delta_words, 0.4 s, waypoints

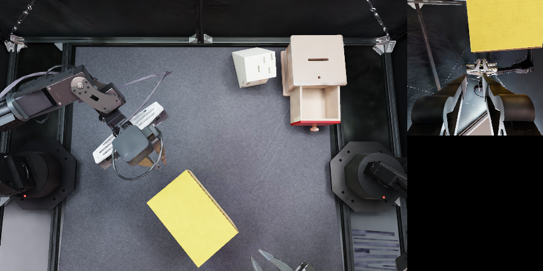R 124 659 -181, -66 1 75, -75 -8 -66, 19. L -86 575 25, 47 67 -57, 75 3 66, 10. Camera 857, 0 99 14, 100 0 0

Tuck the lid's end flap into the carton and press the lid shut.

R right 1 down 3 tipaway 1 tipright 1 open 21 L left 1 up 12 near 5 tipright 2 open 30
